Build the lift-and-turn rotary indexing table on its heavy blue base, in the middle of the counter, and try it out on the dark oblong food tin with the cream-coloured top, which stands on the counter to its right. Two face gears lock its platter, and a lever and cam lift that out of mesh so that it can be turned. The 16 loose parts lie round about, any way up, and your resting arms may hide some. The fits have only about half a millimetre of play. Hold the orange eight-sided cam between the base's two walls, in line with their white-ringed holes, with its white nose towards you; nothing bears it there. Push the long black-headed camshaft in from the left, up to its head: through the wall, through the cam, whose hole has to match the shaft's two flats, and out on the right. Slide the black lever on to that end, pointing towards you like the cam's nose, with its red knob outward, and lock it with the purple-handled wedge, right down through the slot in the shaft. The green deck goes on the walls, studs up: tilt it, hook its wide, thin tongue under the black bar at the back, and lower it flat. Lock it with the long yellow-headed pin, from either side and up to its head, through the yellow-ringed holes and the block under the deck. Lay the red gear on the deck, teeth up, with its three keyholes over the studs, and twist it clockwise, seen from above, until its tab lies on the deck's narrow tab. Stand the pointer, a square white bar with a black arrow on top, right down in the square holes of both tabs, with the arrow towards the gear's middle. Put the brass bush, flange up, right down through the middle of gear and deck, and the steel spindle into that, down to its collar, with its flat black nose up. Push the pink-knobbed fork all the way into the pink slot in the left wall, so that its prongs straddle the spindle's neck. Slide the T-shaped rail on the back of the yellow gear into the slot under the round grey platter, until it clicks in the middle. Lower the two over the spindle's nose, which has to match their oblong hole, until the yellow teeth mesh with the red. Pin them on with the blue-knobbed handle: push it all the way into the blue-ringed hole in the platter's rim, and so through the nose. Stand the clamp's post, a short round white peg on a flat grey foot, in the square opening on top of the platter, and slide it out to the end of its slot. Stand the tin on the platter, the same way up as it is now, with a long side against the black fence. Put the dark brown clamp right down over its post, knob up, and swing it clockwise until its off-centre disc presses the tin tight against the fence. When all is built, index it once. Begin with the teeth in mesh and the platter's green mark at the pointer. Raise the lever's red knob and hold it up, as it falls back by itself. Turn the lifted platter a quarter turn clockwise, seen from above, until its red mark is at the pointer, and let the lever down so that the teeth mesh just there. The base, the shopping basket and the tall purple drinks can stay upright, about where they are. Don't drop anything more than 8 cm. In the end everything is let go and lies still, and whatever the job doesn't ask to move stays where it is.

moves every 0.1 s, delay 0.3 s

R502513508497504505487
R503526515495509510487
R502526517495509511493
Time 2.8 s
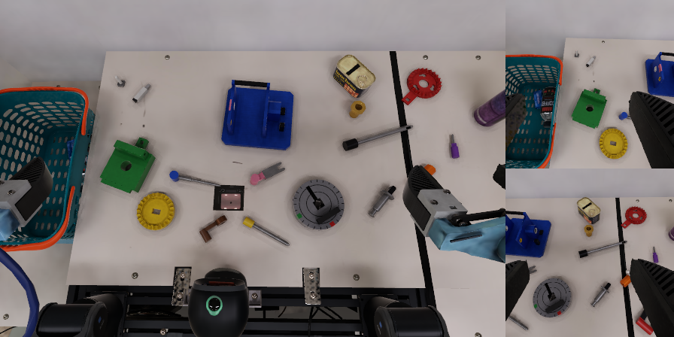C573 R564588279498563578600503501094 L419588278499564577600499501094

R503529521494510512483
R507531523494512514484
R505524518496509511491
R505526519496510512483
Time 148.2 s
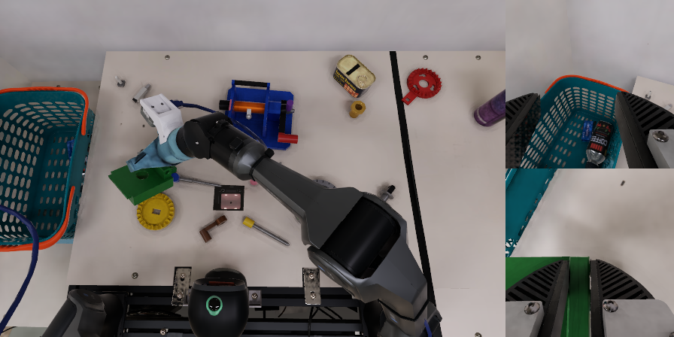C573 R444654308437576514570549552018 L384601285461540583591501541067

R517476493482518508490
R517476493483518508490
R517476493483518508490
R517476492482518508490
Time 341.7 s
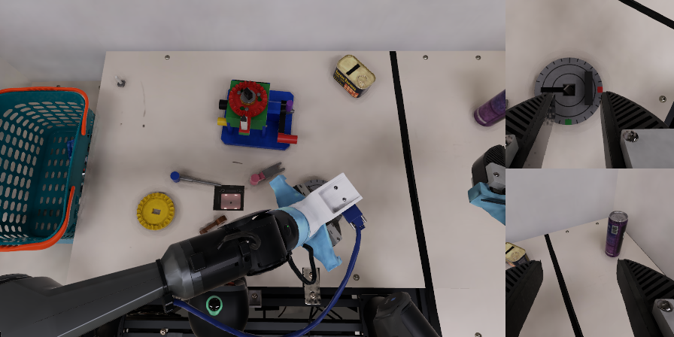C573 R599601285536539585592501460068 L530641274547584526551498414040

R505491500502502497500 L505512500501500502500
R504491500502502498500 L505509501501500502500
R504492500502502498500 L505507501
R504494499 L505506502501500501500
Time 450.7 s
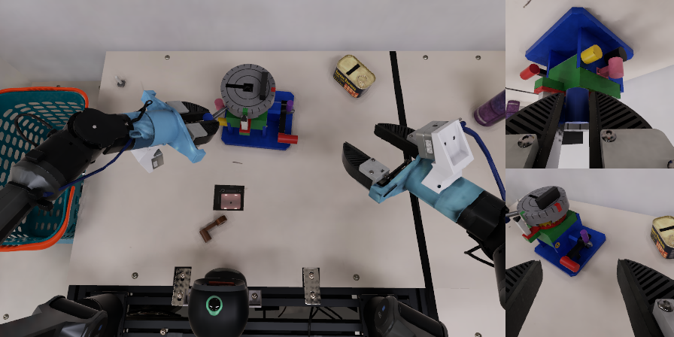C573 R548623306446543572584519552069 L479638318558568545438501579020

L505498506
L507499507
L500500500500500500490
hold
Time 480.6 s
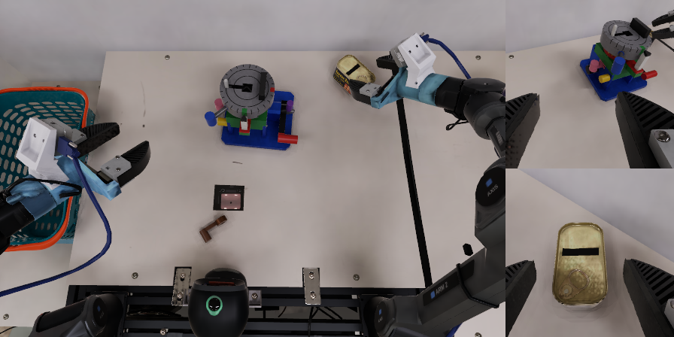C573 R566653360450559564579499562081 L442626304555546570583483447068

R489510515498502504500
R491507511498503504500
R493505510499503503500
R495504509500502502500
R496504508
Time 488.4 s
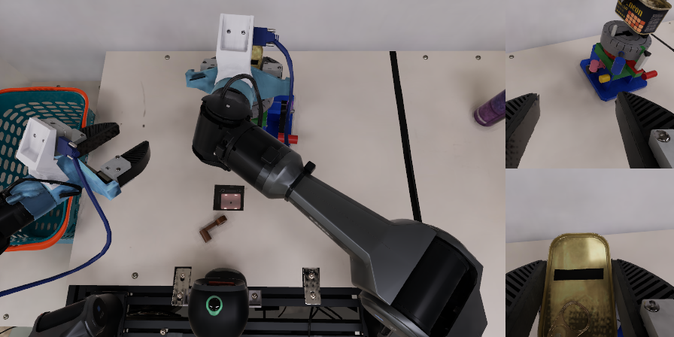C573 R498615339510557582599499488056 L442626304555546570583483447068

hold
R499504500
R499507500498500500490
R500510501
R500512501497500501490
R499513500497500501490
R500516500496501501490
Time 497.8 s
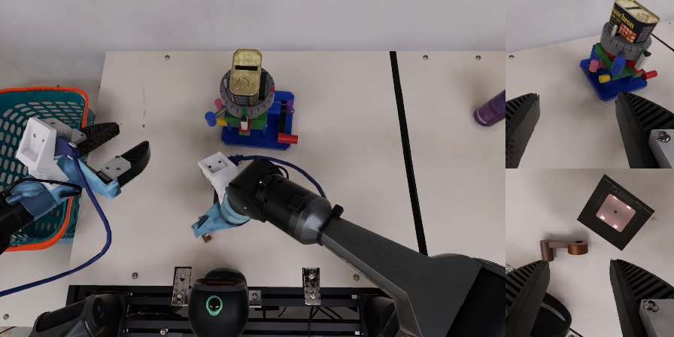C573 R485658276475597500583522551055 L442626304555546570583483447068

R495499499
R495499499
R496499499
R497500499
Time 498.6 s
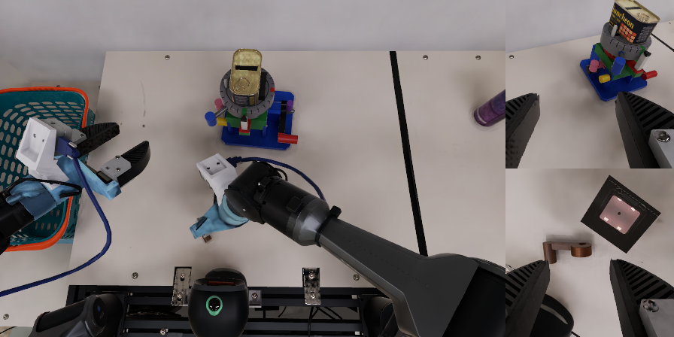C573 R484658276474596500583523551055 L442626304555546570583483447068

R498509500
R496515500499499501500
R495519500
R496516500
R496513501
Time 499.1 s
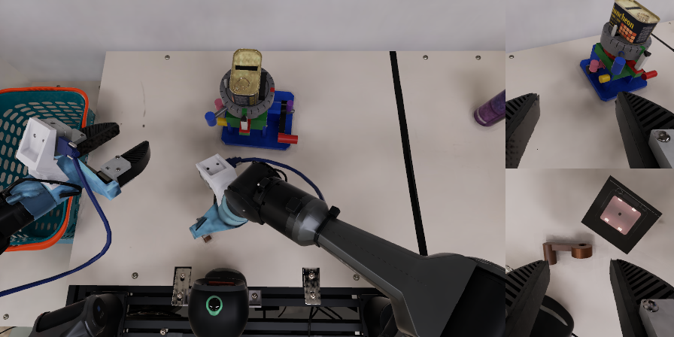C573 R484659276473596500583523551055 L442626304555546570583483447068

R497510502
R497509501
R497508500
R497508500
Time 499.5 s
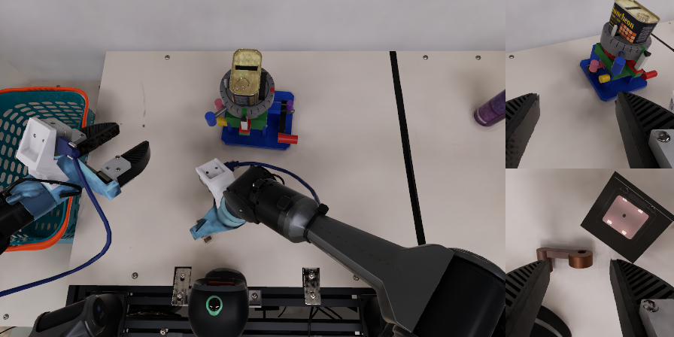C573 R482665275473596499582524552055 L442626304555546570583483447068

R497508500
R498507500
R499504500
hold
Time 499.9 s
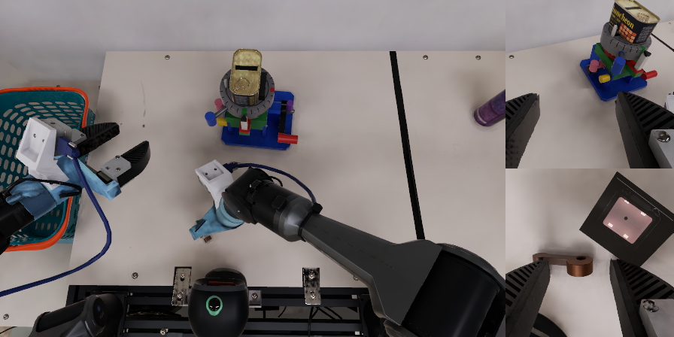C573 R481668276473596499582524552055 L442626304555546570583483447068

hold
hold
R499500500500500500460
R500500499500500500460
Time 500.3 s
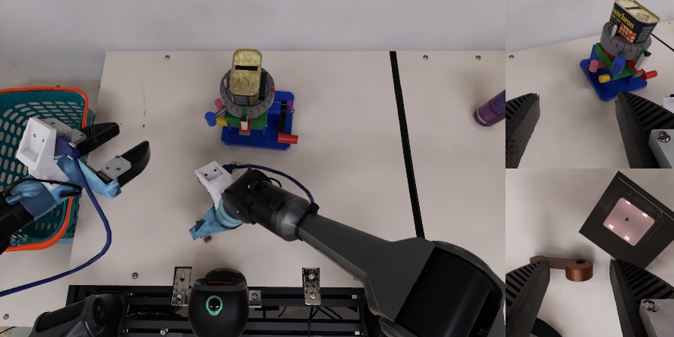C573 R481669276473596499582524552055 L442626304555546570583483447068

R500500500500500500460
R500500500500500500475
R500500500500500500475
R500500500500500500475
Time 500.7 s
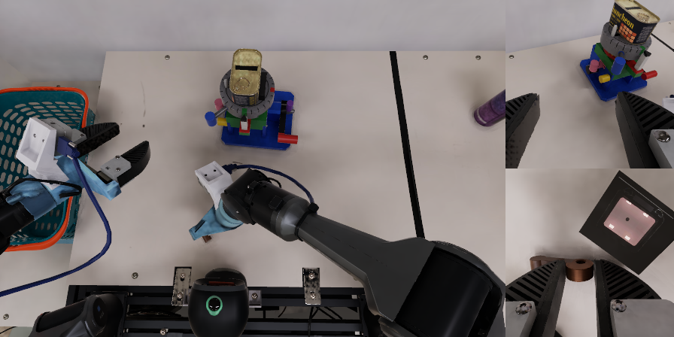C573 R481669275473596499582524552026 L442626304555546570583483447068

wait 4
R502485505499503502490 L504497502501503507500
R505471510497506504490 L507495503502505513500
R505469509497506504490 L506494504502505514500
R508467514495509507490 L506491506504504518500
R511468516492512508490 L507489508506504521500
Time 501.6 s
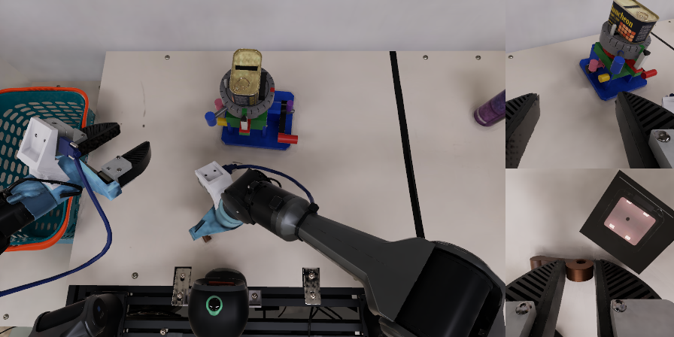C573 R481669275473596499582524552026 L443626304555547570583484446068

R515469518489515510490 L509487508509505522496
R516469519489517511490 L510487507511506522500
R516466519490517513490 L512488507512506521494
R515463520490517514490 L513488507513506520500
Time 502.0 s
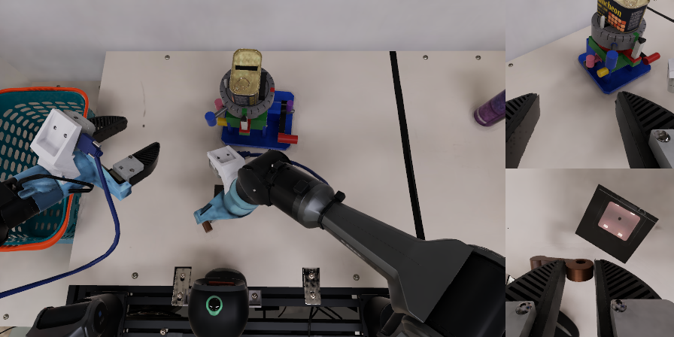C573 R485660280466594496586533539026 L448623305551555566578503438068

R516462519491517515490 L514486509516505519494
R516462518491517515490 L514482510518505517495
R516461518492517516490 L514478512521504515494
R516462518493517516490 L515476512523505514500
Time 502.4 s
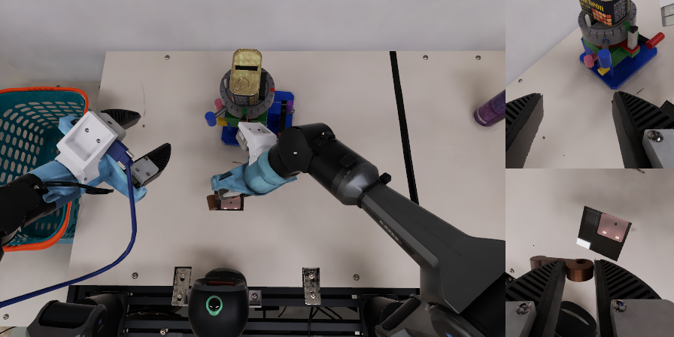C573 R491652288452588495586548516026 L453621305545559567568526432061

R517462518494517516490 L517475512524505512494
R516462518494516517490 L518476511524506510495
R516462518495516517490 L520477510525507508493
R516461518496516517490 L521477510525508507500
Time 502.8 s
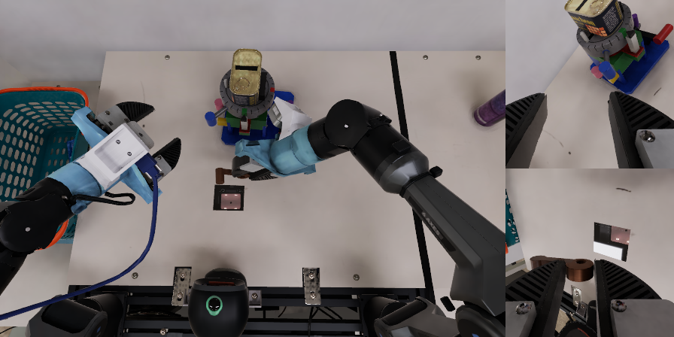C573 R497641295438578500578562494026 L459617307541553575556551434054

R516461518498516518490 L523478510525509506500
R515461518499517518490 L524479511525511506500
R515460518500517518490 L528478509523514504500
R515460519500516518490 L533477507522517502500
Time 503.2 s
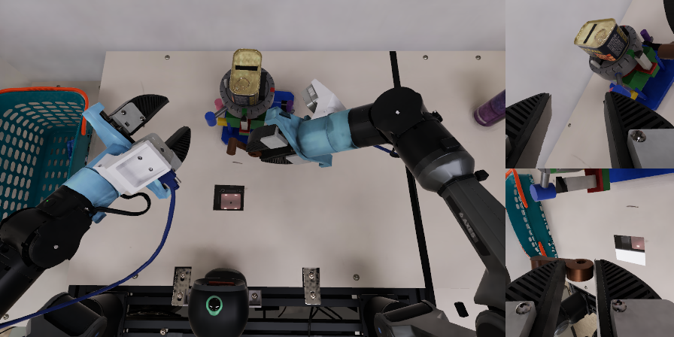C573 R503631303426566511563574476026 L465610309543537582545570445047

R516459521502517518490 L536478504520520501500
R517460522503517518490 L535478503518521500500
R517459522504518517490 L535479502516523499500
R517461522505517516490 L534478501514524499500
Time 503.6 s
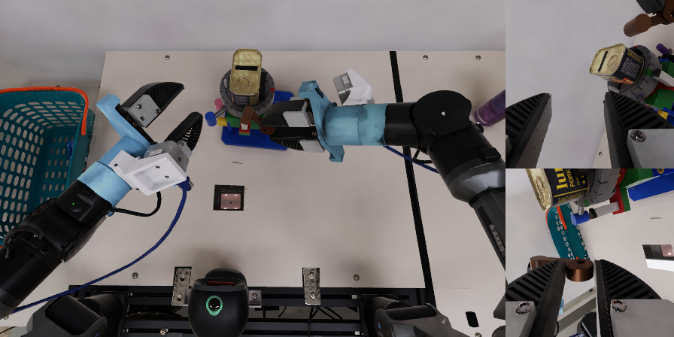C573 R508621309419552527542583464026 L473605313552520583533585459046

R513470515504512512490 L527481499510519498500
R508480508503507507490 L526483497508520499500
R503488502502502503490 L525484498506520500500
R501492499 L521487498505517500500
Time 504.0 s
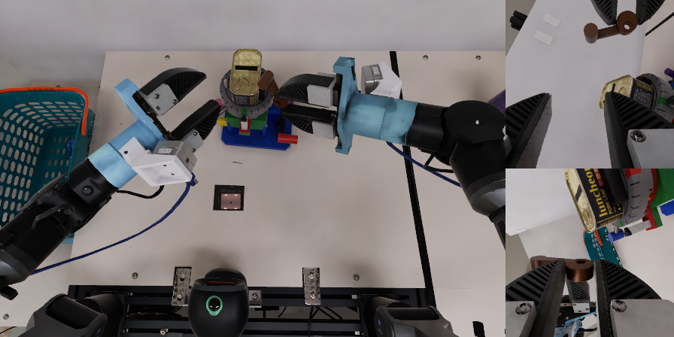C573 R513611316418537544520590460026 L481600315568509573525591466046

R501493499 L519489496504517501500
R501492499 L518491497503517502500
R501492499 L517492497503516502500
R500493498 L514494496502514502500
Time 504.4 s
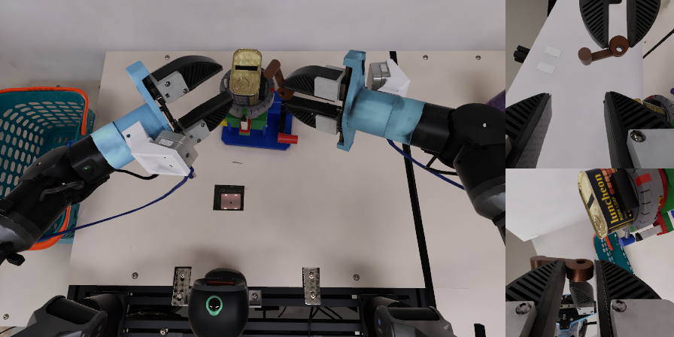C573 R514610317419534547515590460026 L487596316580505560518593469046

R499494498 L513496496502513502500
R499495498 L512496497502514502500
R499497499 L512496497501514503500
R499498499 L512497497501514503500
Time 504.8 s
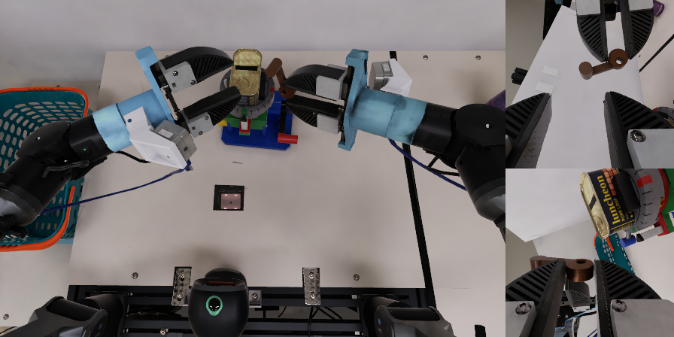C573 R515609317419534548515591461026 L491593316587505549511595470046

L509498496500511502500
L506500496500507501500
L504501496499505500500
L504501497499503500500
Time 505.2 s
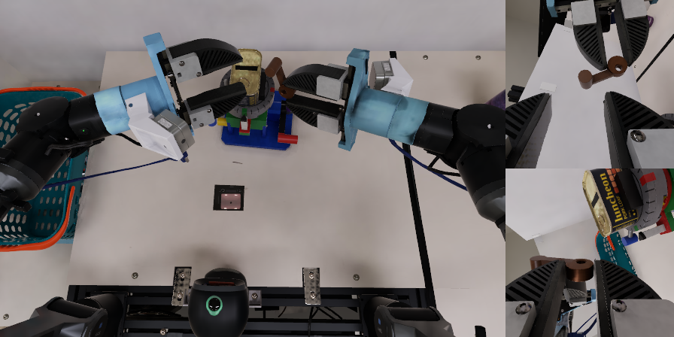C573 R515608317418533548514591461026 L494592317592507539505596472046

L503500497499503500500
L503500497499503500500
L503500497
L502501498
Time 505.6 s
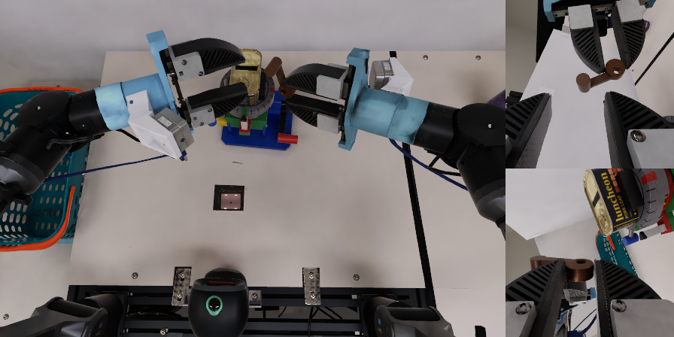C573 R515608317418533547514591462026 L495592317593508537503596472046

hold
hold
hold
hold
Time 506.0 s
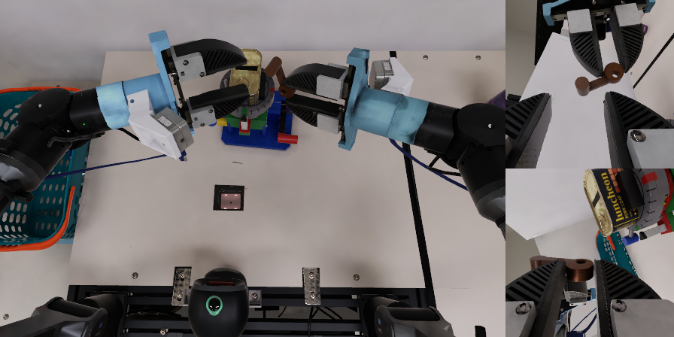C573 R515608317418533547514591462026 L495592316594508534502596471046

L509500504500499499500
L516500507
L520500509500497498500
L515499509500496498500
L512498509500497499500
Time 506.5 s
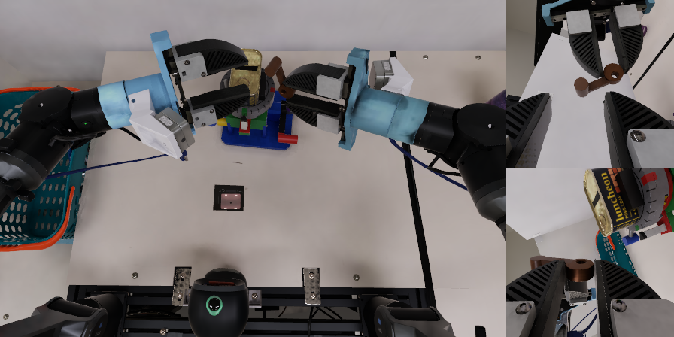C573 R515608317418533547514591462026 L496592316594508534502596471046

L510498508
L510499508
L509500506
L509500506
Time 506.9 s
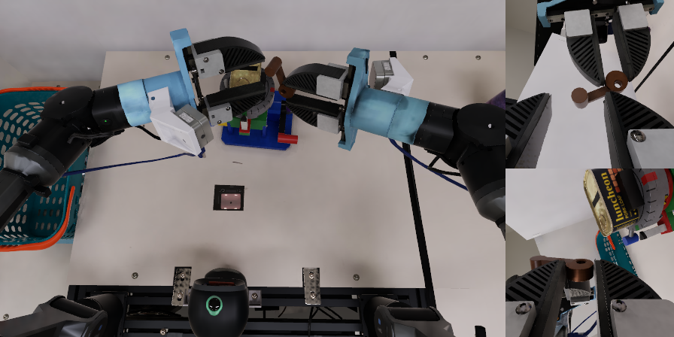C573 R515608317418533547514591461026 L502593318594507534503596471046

L508499506
L505499504
L502500502499499499500
hold
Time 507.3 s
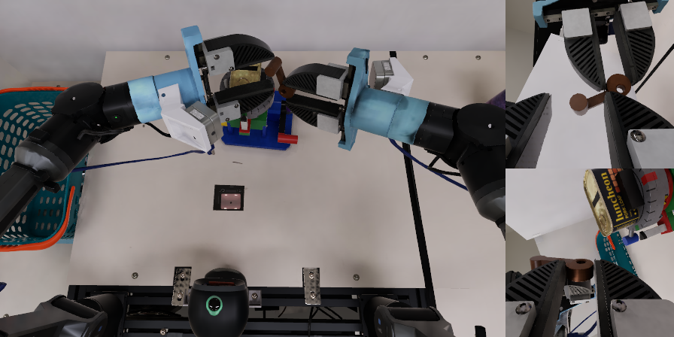C573 R515608317418533547514591461026 L504593319594508534503596471046

hold
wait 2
L500499501500499500460
L500500501500499500460
L500500501500499500467
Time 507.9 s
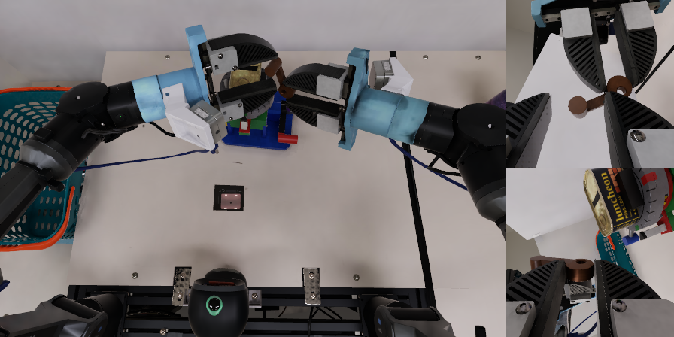C573 R515608317418533547514591461026 L506593319594507534503595470046

L500500500500500500484
L500500500500500500484
L499500501500500500484
hold
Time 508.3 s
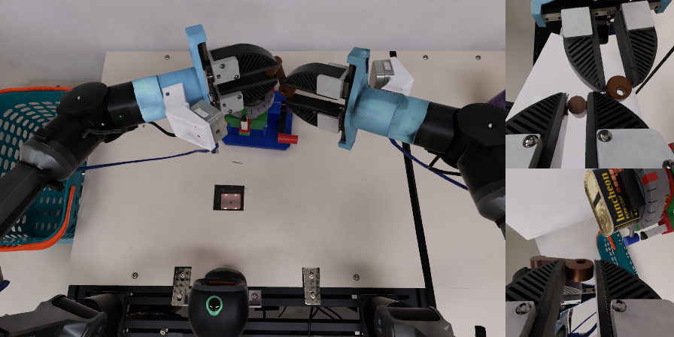C573 R515607317418533548514591462026 L506593319594507535504595470016

hold
hold
hold
R500501500500500500514
R500501500500500500510
R500501500500500500508
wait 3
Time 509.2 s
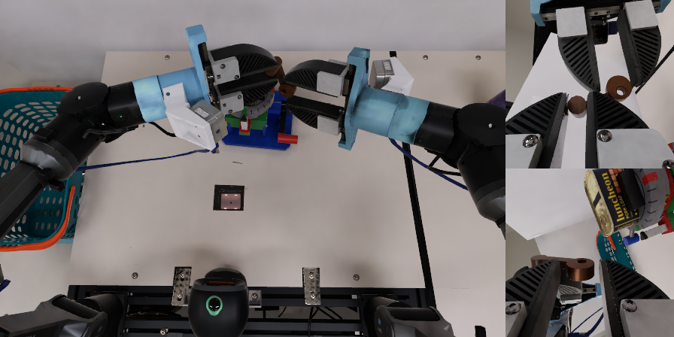C573 R515607317418533548514591462036 L506593319594507535504595470016

R508499493499499500500
R513498488
R515498486498499499500
R515499487497499499500
R514500489497499499500
R512500491
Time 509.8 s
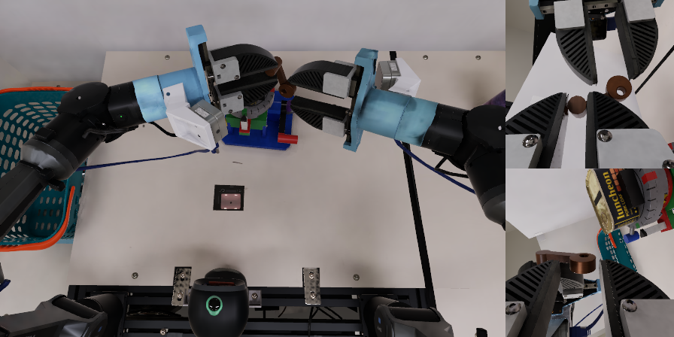C573 R516606316418532547514591462036 L506593319594507535503595470016

R510500493
R509500494
R509501494
R507500498500502500500
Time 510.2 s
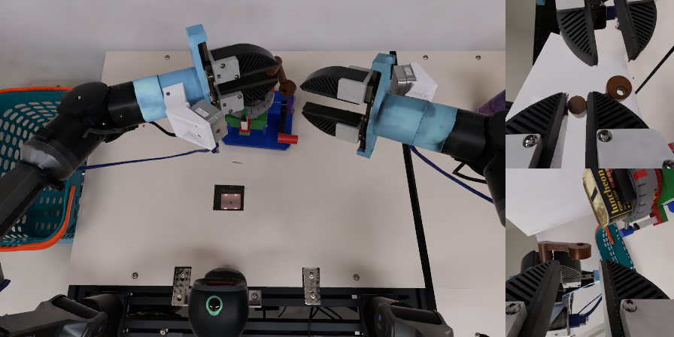C573 R521605312417533546514591461036 L506593319594507535504595470016

R505499502
R503500503
R503500503
R503500503
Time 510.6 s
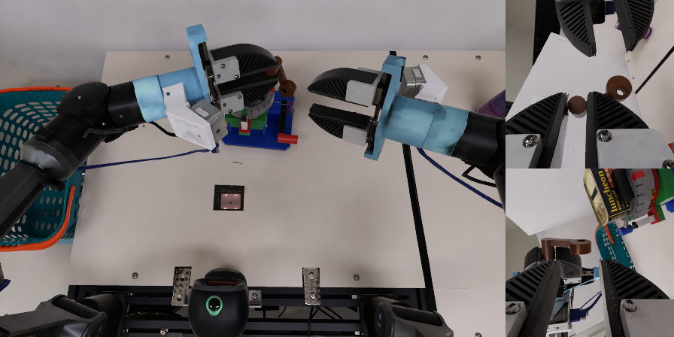C573 R523604311418533546514591461036 L506593319594507535504595470016

R503500503
R503500503
R503500503
R502500502
R502500502
R501501501
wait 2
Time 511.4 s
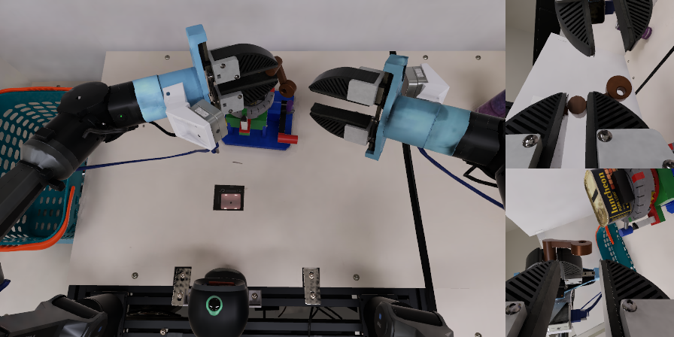C573 R524604312418533547514591461036 L506593319594507534504595470016

hold
R505506500507500495504 L496501501495494499490
R510510499514500491500 L492503503489488498490
R514515497519499486509 L487506505484482497490
R514518495520498483507 L486507506482480496490
R514515494520498483511 L485508507482481496490
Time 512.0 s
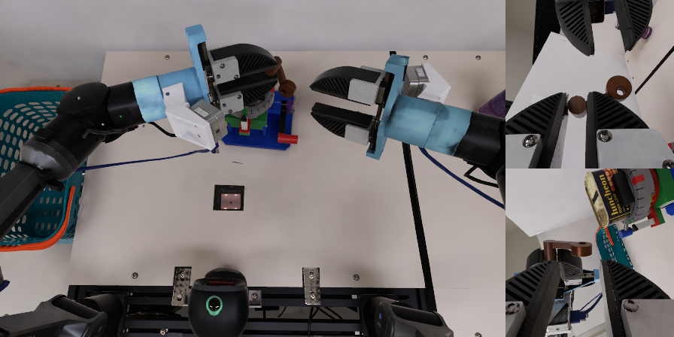C573 R525604312419533548516592464038 L505593320593508536504595468016

R513514495520498484507 L485509507482481496490
R513513495520498484510 L485511508483482496490
R513513496520497484507 L485512508483482496490
R513512496520497484510 L485511508483482495490
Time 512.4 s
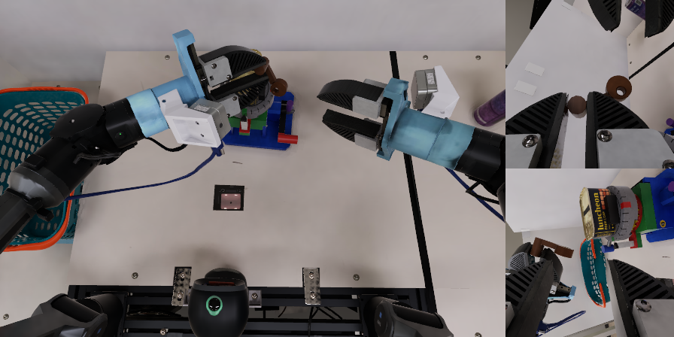C573 R529608311423535554531594483050 L501595321584513552515587454016

R513512496519497483507 L484511507483482495490
R513512496519497483508 L484511506483482494490
R514512496518497482505 L483511505483482494490
R514513495518497482500 L483511505483482493490
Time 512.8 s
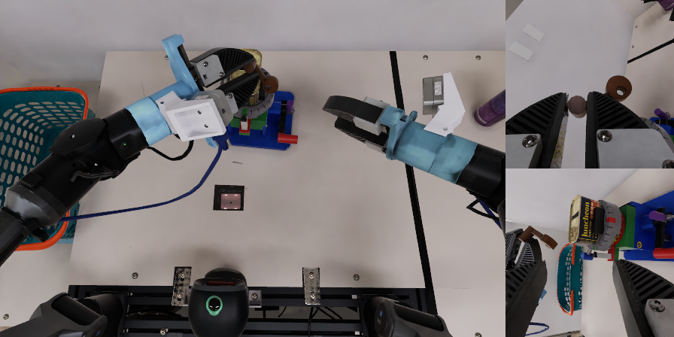C573 R534612310428537559548588504062 L496598324574519564529577444016

R513513495518497481500 L483511505484481493490
R513514495517497481500 L483512504485481494490
R513514495517496481500 L483511504485481494490
R514514495516496480500 L482509504485481493490
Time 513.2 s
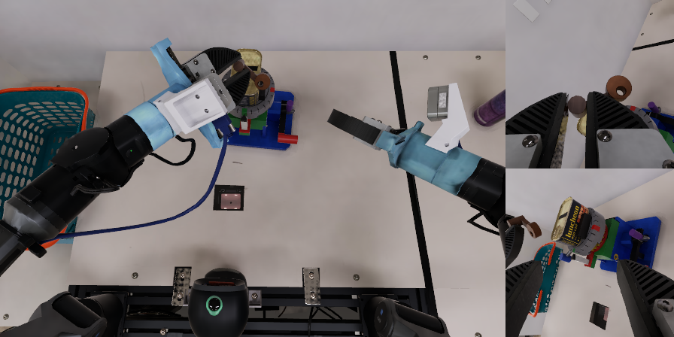C573 R539615309433538564563575522068 L492601326562527574546564438016

R513513495516496480500 L483507505485482493490
R513513496515496480500 L483505505485482492490
R513514495515496479500 L484506504485482493490
R513514495514495479500 L486509503486482493490
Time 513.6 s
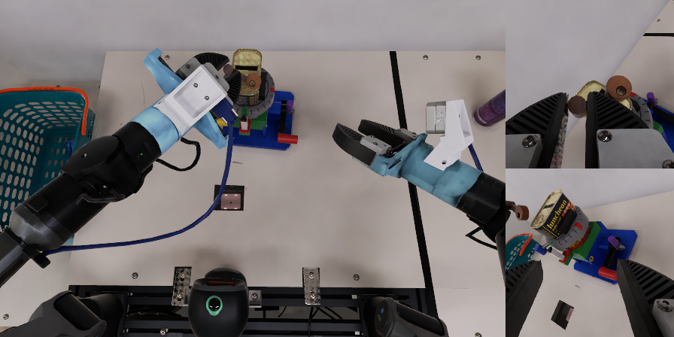C573 R542618308438540567574558535068 L487605327550534579561552439016

R513514495514495479500 L486511504486482494490
R509510496510496486500 L487512504486482494490
R504506497505498492500 L486512504486481494490
R501502498502499497500 L487513503486481494490
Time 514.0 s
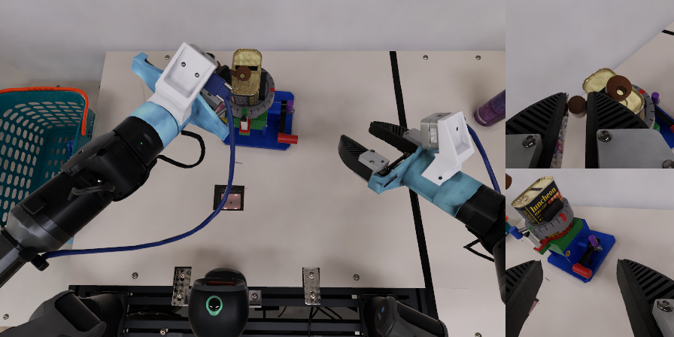C573 R547621307444542572583531547068 L481606328536544583579534448016

L487513503486481494490
R499501498 L487513503486481494490
R499501498 L487512502486481494490
R499501498 L487512502487480494490
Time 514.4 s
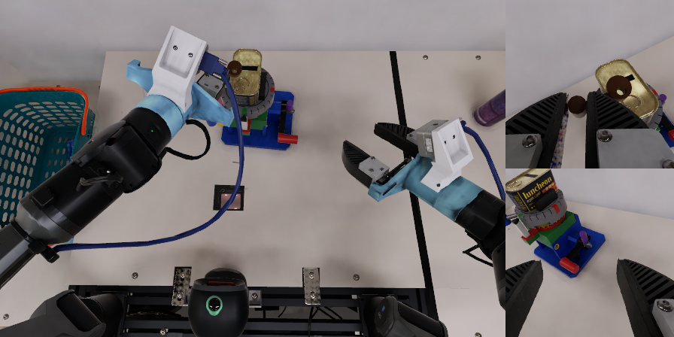C573 R548623306446543573584520550068 L477609330522553582590520462016

L487512501487480494490
L488513501488481495490
L490514500489483495490
L494517499491487497490
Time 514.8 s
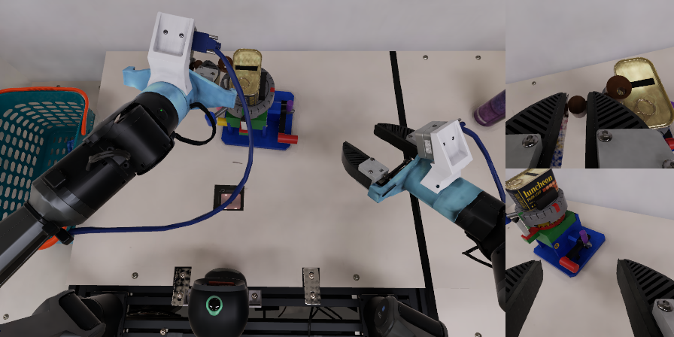C573 R548623306446543573584519551068 L474611331511562578597509479016

L497519499494491498490
L499517499496494500490
L500514498497497501490
L501513498498499503490
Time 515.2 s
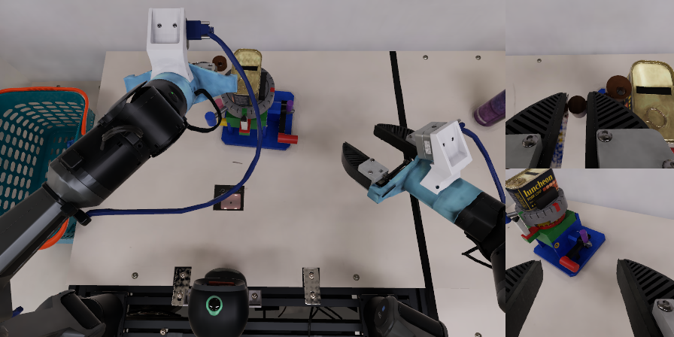C573 R548623306446543573584519551068 L471614331501569572600500498016

L501513498499500503490
L501514497499500503490
L501514498499501504490
L502512499500502504490
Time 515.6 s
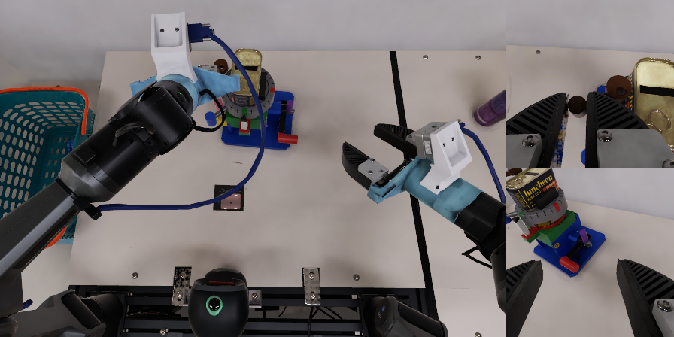C573 R548623306446543573584519551069 L472618331500572570600497503016

L502509499500502504490
L501507499500502503490
L501505499500501503490
L500505499500501503490
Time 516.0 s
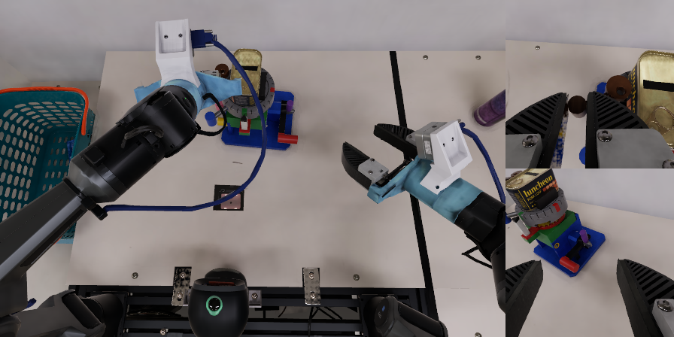C573 R548623306446543573584519551069 L472621331499572569600498504016

L500505499500502503490
L500505499500502504490
L500504499500502503490
L500502500
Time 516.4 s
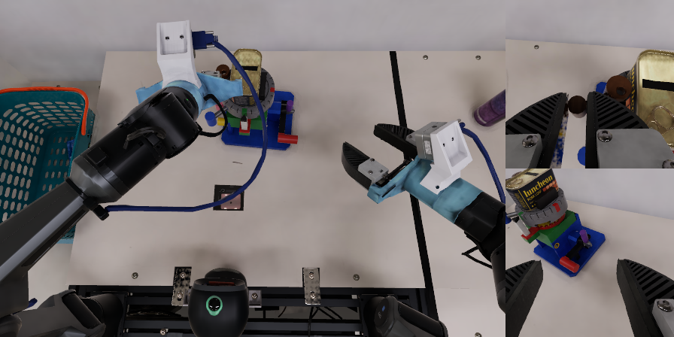C573 R548623306446543573584519551069 L473622331499572569600497504016

hold
hold
hold
L500503500501500501490
